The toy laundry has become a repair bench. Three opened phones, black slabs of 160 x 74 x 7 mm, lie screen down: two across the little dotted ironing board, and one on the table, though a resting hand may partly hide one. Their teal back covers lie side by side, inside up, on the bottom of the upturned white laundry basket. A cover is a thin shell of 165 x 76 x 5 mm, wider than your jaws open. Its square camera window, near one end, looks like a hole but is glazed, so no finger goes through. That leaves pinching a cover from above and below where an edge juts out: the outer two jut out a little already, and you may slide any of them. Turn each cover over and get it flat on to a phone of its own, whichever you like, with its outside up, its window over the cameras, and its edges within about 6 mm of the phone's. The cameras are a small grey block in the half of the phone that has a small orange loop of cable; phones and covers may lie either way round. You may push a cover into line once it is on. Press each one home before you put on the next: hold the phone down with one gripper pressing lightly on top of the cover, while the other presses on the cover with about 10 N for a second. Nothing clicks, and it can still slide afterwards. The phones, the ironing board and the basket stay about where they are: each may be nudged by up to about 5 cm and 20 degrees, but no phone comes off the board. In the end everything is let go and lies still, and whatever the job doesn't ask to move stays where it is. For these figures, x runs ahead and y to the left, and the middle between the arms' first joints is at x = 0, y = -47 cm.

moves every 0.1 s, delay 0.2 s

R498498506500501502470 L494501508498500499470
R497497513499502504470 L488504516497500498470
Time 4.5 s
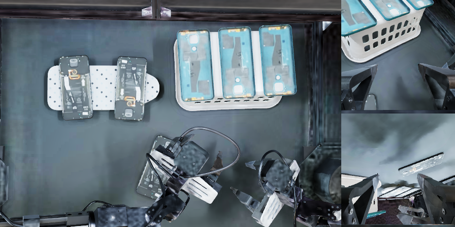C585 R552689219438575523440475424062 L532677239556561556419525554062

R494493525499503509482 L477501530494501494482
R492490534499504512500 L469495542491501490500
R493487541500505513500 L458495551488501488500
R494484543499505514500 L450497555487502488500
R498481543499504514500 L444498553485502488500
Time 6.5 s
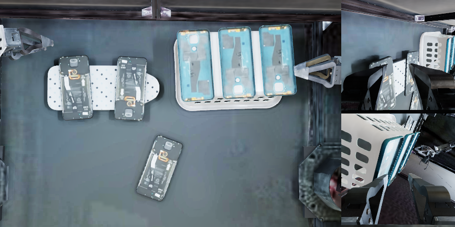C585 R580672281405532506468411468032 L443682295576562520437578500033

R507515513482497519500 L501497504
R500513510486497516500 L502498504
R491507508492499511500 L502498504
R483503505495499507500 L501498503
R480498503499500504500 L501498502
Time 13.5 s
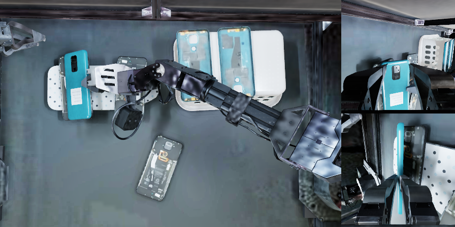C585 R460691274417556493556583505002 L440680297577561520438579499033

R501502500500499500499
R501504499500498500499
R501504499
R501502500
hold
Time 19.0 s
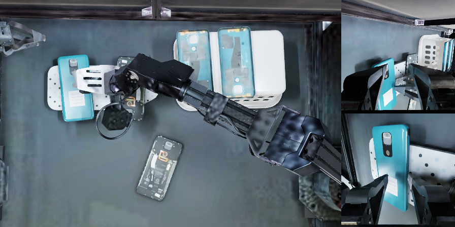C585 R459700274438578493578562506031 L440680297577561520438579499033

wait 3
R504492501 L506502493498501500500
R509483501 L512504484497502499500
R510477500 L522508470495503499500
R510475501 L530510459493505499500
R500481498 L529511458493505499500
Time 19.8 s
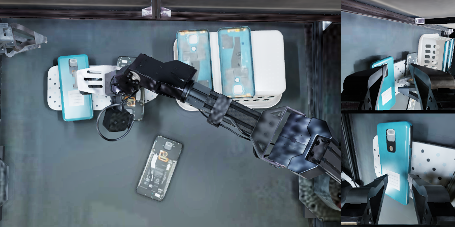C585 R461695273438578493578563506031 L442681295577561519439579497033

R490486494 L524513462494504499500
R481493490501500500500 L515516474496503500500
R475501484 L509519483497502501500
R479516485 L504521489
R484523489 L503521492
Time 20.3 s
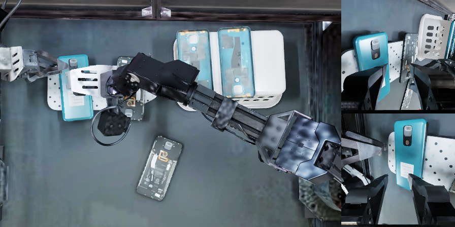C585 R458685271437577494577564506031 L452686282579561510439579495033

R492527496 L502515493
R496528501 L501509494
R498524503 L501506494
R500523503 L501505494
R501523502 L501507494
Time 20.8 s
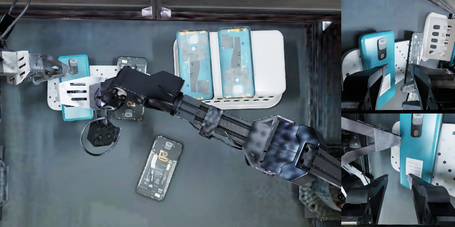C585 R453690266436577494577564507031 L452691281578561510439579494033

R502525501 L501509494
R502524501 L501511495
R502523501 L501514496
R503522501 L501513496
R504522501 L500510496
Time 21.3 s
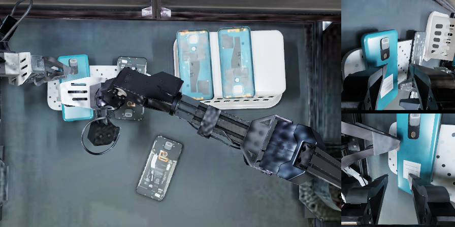C585 R453693266436577494576564507031 L452693280578562509439579494033

R503521501 L499509494
R503517501 L497511491
R502515501 L496512491
R502514501 L495515489
R502514502 L495515489497501502500
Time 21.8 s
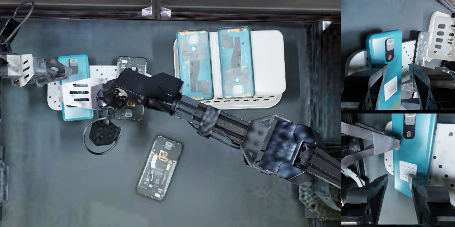C585 R453695266436577494577564507031 L453696280579561510439579495032

R502514501 L495513490497501502500
R502512501 L496513489497501502500
R501508501 L496513490497501503500
R501505501 L495513490497501503500
R501504501 L495513489496502503500
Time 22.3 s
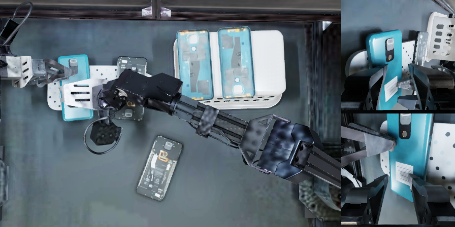C585 R453698266437578493577563507031 L452696280580559511441581495031

R501504500 L495513490496501503500
R500503500 L496513490497502503500
R501503501 L496513490497502503500
R500503500 L496513490497502503500
R501503501 L495513491497501503500
R501504500 L495513490496501503500
R501503501 L496513490497502503500
R501503501 L496513490497502503500
R500503500 L496513490497502503500
R501503500 L496513490497501503500
L496513490497502503500
R501503500 L496513490497502503500
R501502501 L496513490497502503500
R500494501501500500523 L498505493497502504500
R500486500500499499523 L502497496496502504500
R503481500499499499514 L501488497497502504500
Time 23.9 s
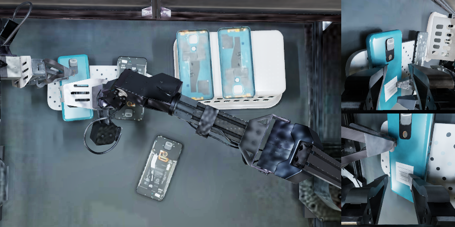C585 R453697266437577494577564507036 L452696280580559511441581494030

R506477499498499500500 L500477499
R509474498495498504500 L497474510501497499500
R514472496492497507500 L494475521501492498500
R520466497490501513500 L484481538499484496500
R524464499489505517500 L477482552498478494500
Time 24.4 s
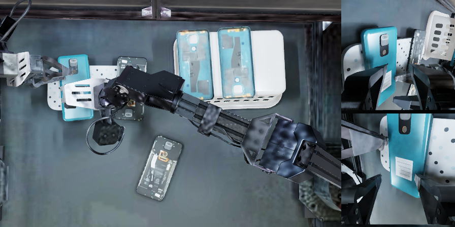C585 R456696265438578488578563507054 L452691280578562509439578489031

R527460506491516520500 L477485555497477491500
R529459511493524521500 L480489550495479489500
R536457522498537518500 L497490534496486485500
R543457531500548515500 L511491521497492481500
R555458534500551509500 L534489503500500479500
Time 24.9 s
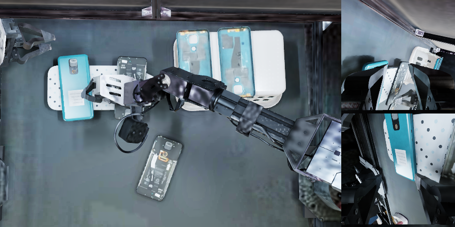C585 R468687267421560492561578486054 L444685299579554529454583469031

R562461527498550504500 L550487490503505477500
R556467521497539501500 L567488480507511480500
R548478512494528497500 L547493483504508488500
R555483511488530495500 L550493483506509491500
R567487511482533492500 L558492484509511493500
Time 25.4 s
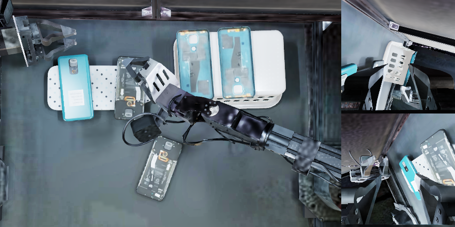C585 R491674281430554546535583456054 L461682298592529527478594473031

R576488511479534488500 L574491478511514494500
R579494507473530486500 L579490472511514492500
R580496507470527485500 L577491471511512490500
R575497503467522487500 L570497474509508488500
R573497500466519489500 L565500476507506487500
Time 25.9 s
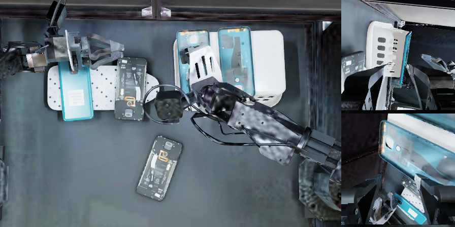C585 R522674285469581550523558422054 L489680290598517514485598489031

R562497498469515493500 L553502483504504490500
R553496498472511495500 L544501489503502492500
R539496498479508498500 L533497496502501495500
R530497499483506499500 L527494499502501496500
R516498500490503500500 L519493499
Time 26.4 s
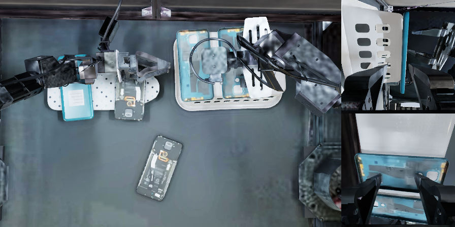C585 R552675285494599511507511401054 L513683283600504508496600497031

R505498502496500501500 L513493500
R499497503 L507493499
R497497502 L505493498
R497497502 L504493498
R497497503 L503493498
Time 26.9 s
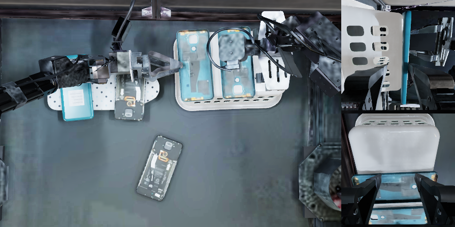C585 R559676284495600498503499400054 L518683283600502508498600499031

R497497502 L503493497
R498498502 L503493497
R499499501 L502493498
L502494499
L501495500
L500496500
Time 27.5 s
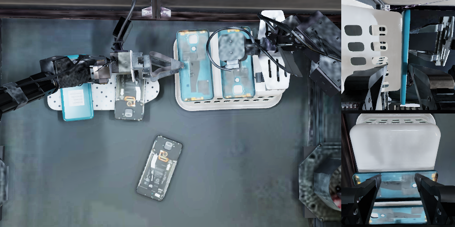C585 R559675285495600499504499400054 L519682283600502507498600499031

L500497499
L500497500
L500497499
L500497500
hold
L500498500
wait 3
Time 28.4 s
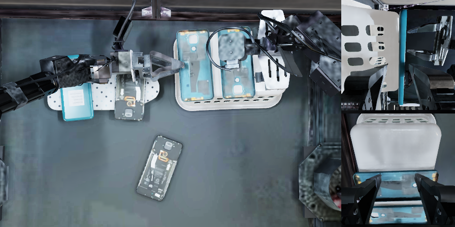C585 R558675285494600499504499400054 L519681283600501507499600499031

L500499500500500500469
L500500500500500500469
L500501500500500501483
hold
hold
hold
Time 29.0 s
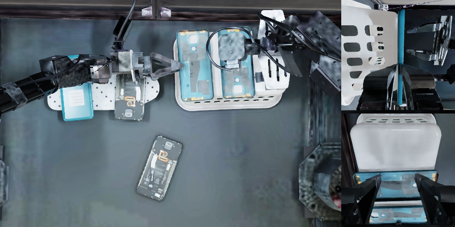C585 R558675285494600499504499400054 L519681283600501507499600499001

L498492500
L496485500
L491480497506501500500
L487480496511503500500
L482484491523506501500
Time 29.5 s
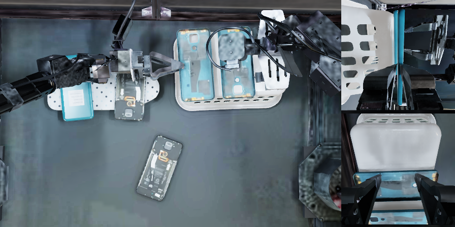C585 R558675285494600499504499400054 L519677282600501506499600500001

L477487490533508501500
L472491488544510500500
L470495486551511500500
R490498501 L471500488555511501500
R480497501 L471502491556510502500
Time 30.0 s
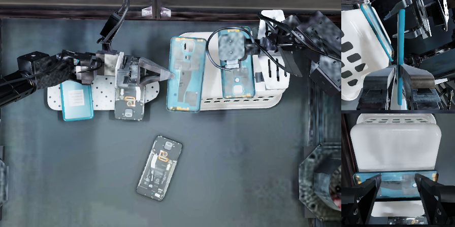C585 R558675285494600499504499400054 L512670275600502493502588547001

R465497500 L473507495556509503500
R453496498 L474509499556508503500
R452500497 L475513501555509503500
R457503498 L475515503555510503500
R467510499 L474517505554511504500
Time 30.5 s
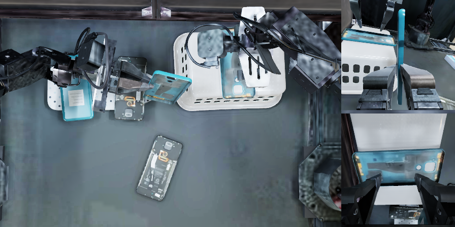C585 R547674285494600499504499400054 L501670270597516483515515598001

R474513499 L473518506554512505500
R484516499 L472520505553513506500
R492516499 L471522506552514507500
R497512499 L472523506548515508500
R501511498 L473524506545515509500
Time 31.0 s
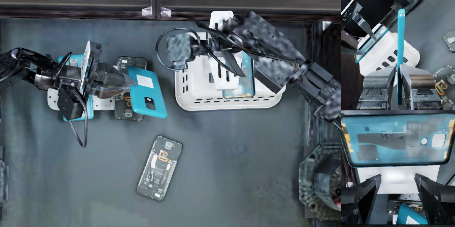C585 R535678285494600499504499400054 L491674270592537485537434566001

R505508497 L477524506537512509500
R509506497 L481524505529510509500
R517504498 L487527505518506507500
R524501499 L492532503510503505500
R535501500 L496532503502500503500
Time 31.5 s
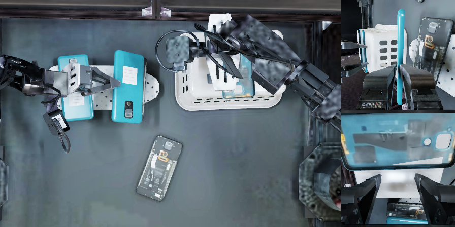C585 R535681285494600499505500400054 L482680272584553494554416502001

R541501501 L498532501497498503500
R543501501 L497527501495498503500
R543502501 L498522499495498503500
R541501501 L497518498495498502500
R538501499 L498515499495498502500
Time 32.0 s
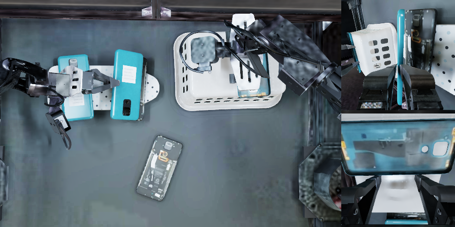C585 R548681285494600499505500400054 L482687273583555496555417492001

R531501499 L497515498495498503500
R525501499 L497514498495498502500
R517501498 L497514498495498502500
R511501497 L498510499496498502500
R507502497 L499507500
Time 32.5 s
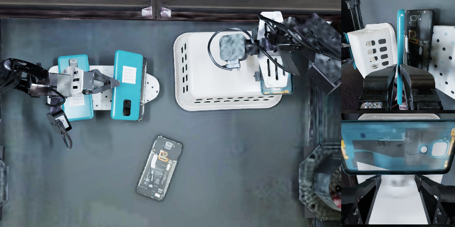C585 R561681286494600499504500400054 L482689273583556496556417494001

R505501497 L499504500
R504501498
R504501497
R503501498
R502502499
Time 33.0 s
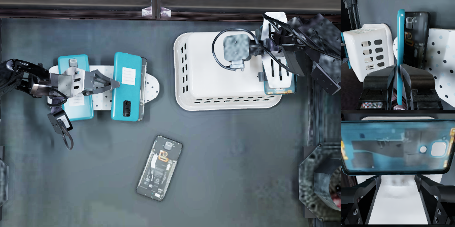C585 R562681286494600499504500400054 L481691272582557495557418497001

hold
hold
R495493500500501500478 L501501500501500502532
R490485499500501499478 L502501500502501503532
R481479500501499500487 L501504500502501506522
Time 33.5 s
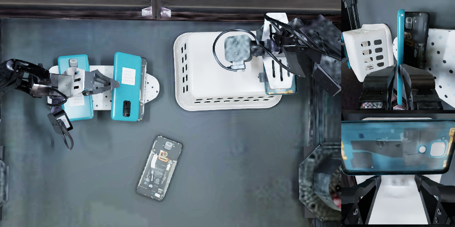C585 R563681286494600499504500400049 L481691272582557496557418498005

R473474502503497502500 L502505500503501508500
R465481502508489506500 L503506502504501510500
R460489502512482508500 L504506503504501512500
R444496501520472513500 L505503503504501514500
R432499499526465516500 L506501502505502514500
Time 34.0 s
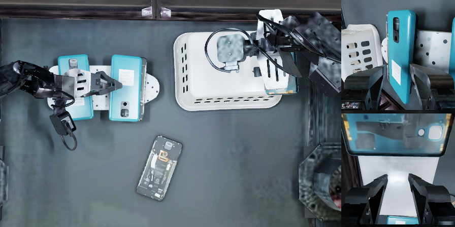C585 R556675286492600503510503401032 L480696272574568496568426498031

R421497494532460519500 L500499502504503509500
R417492493535459520500 L493498502502502503500
R423486492535464520500 L489498503
R431485490533469518500 L487497505
R445486490527476515500 L490497505
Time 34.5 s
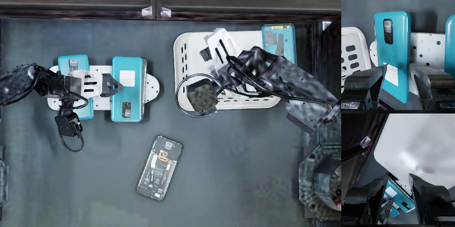C585 R527675285459586530553549431032 L479699271562578495578438497031

R454489490523481512500 L492499504
R469495492514489508500 L503498503502501500500
R479498494508493505500 L512498504
R488501495503496503500 L517498503
R492501496 L520497502
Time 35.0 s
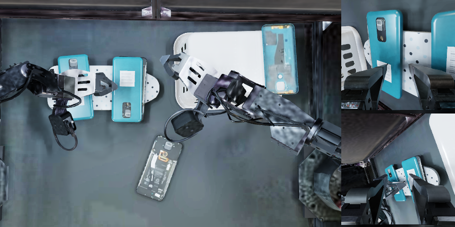C585 R508670283434563541557577472032 L476700272562578495578438497031

R494501497 L517498500
R494502496 L514498499
R494501497 L508497499
R495502496 L505496499501501498500
R495501497 L505496499
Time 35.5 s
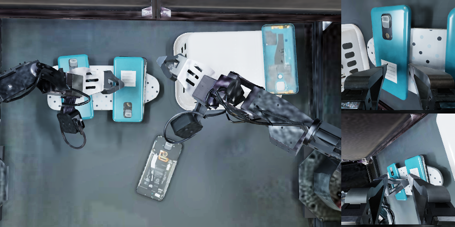C585 R507670283432561540556579475032 L480700273562579496579438497031

R496499498 L504497499
R498499499 L503498499
R499497501 L503498499
R498498500 L503498499
R499498501 L502498499
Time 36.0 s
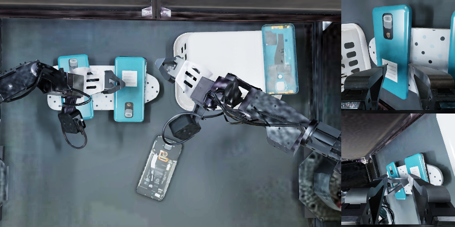C585 R506671282432562540556579474032 L480699273562578496578437498031

R499498501 L501498500
L501498500
L501498501
hold
hold
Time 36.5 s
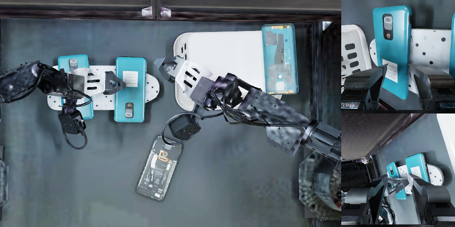C585 R506671282432561540556579474032 L481699273563578496578437497031

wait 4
L501498501
hold
hold
hold
L496490501
L490481501
L489477498497501501500
L489479496493501503500
L493489488484503509500
L498497480477505514500
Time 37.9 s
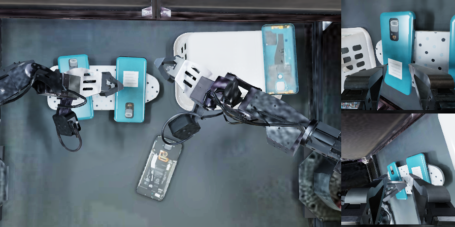C585 R505670282432561540556579474032 L479693271562578493578438496031

L501507466470507526500
L503514456465508535500
L505513455470508535500
L504511461477507532500
L508505470492510525500
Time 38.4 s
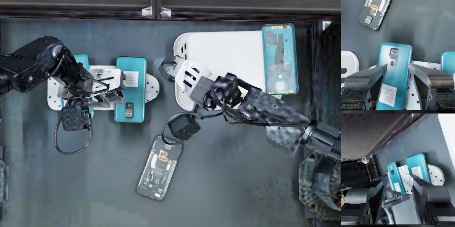C585 R505670282432561540556579475032 L480692259534583456594467512031

L513500475504515518500
L512506481507514510500
L509514488506510506500
L504520496503505503500
L501521502
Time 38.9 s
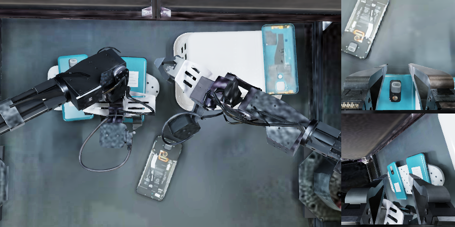C585 R505670282432561540556579475032 L485694246500586448600498497031

L500517502
L499513501
L498509499
L497506499
L496505502
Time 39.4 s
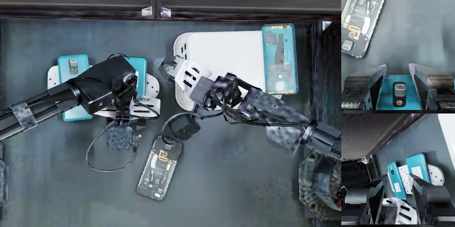C585 R505670282432561540556579475032 L486700247498587451600499496031

L496505507
L497504509
L498503511
L498502511
L497502510
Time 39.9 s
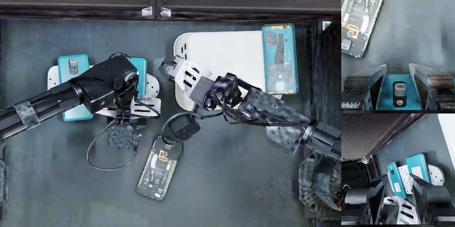C585 R505670282432561540556579475032 L486701247497587451600500494031

L498502507
L497502506
L497503506
L497503505
L497502502
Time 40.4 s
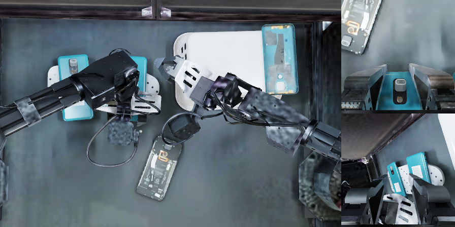C585 R505670282432561540556579475032 L486701249497587450600500494031

L497501500
L497496496
L496493492
L496482491
L497472491
L493476494496495498500
L489482498492492496500
L485493510491488490500
L482499523492484485500
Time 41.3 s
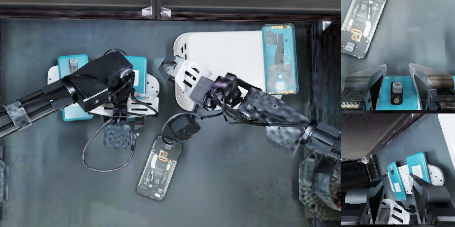C585 R505670282432561540556579475032 L485695246499585448600499497031

L488496531505489477500
L495490534518494471500
L498487537529495468500
L498487541532492467500
L495489540529490474500
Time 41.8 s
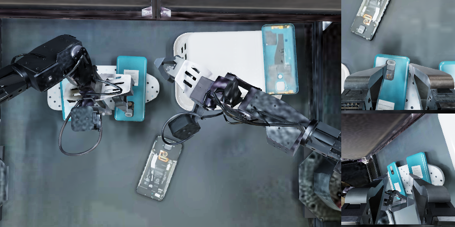C585 R505670282432561540556579475032 L481693258532584456594468507032

L492492534525490481500
L494494521517492489500
L494496514511494493500
L495500506504496497500
L496501502501497499500
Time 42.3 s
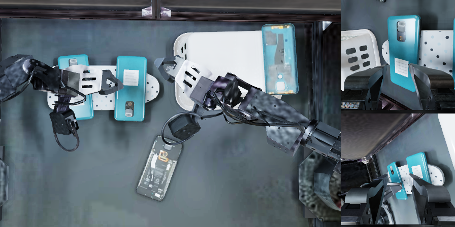C585 R505670282432561540556579475032 L480689272562579493578438494032

L496502500
L496501500
L497502499
L497502499
L498501500
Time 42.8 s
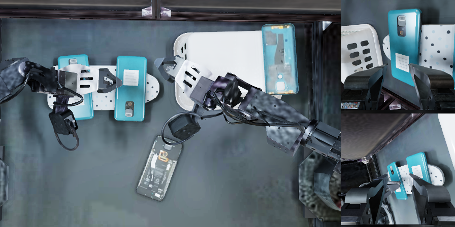C585 R505670282432561540556579475032 L480688273563577497577437494032

L498501501
hold
hold
hold
hold
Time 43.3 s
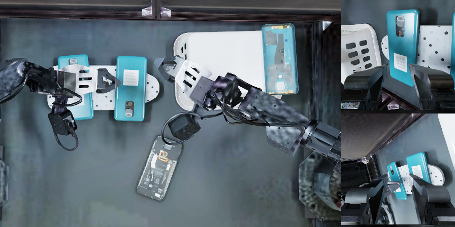C585 R505670282432561540556579475032 L479689273563578497577437495032

hold
R495505493499499499500 L505498508500498500500
R489509487498498499500 L509496516501496499500
R479520474496496499500 L514494523501496499500
R471525466495494500500 L517495526501496499500
R470529465497493500500 L519498516501499499500
R473530469498493500500 L520503504501502500500
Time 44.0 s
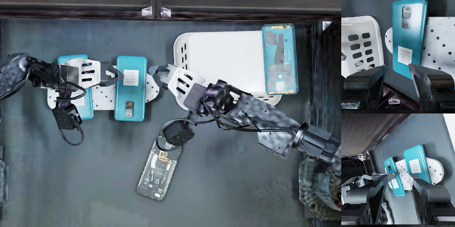C585 R501675276431563536557577473032 L481687278564577500577436499032

R475526483500495502500 L517510495500504501500
R474521494501497503500 L515515488500507502500
R480517502501500503500 L511518490500505501500
R486518503 L508518494501504500500
R492516501 L506513497
